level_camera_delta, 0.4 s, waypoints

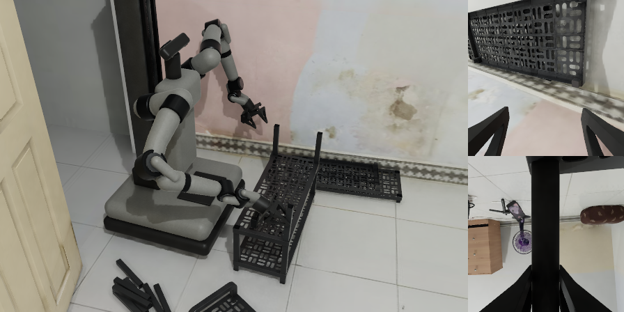R 189 1127 1240, 84 47 -27, 34 -7 94, 22. L 129 1167 1988, 56 81 -17, -78 58 24, 66. Camera 1451, 0 56 83, 100 0 0

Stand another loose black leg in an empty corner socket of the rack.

R500510502495501499488 L500500500500500500499
